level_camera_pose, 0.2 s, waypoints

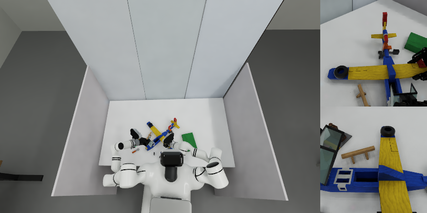R 30 1453 395, -33 87 37, 75 0 66, 48. L -124 1372 386, 58 75 32, 64 -17 -75, 9. Camera 1522, -2 89 46, 100 2 0
R507863349467587537575500566048 L469843347558575532564483425009

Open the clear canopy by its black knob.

R507863349467587537575500566004 L466843344561570536564482426003
